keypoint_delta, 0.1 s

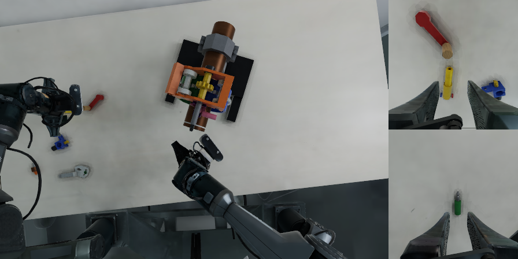R -16 646 -90, -1 100 0, 60 1 -80, 28. L -419 622 74, -17 98 -1, 13 2 -99, 45. Camera 696, -1 100 2, 100 1 0

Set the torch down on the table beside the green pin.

R500500500502501496497501504 L492511501486498496493498506
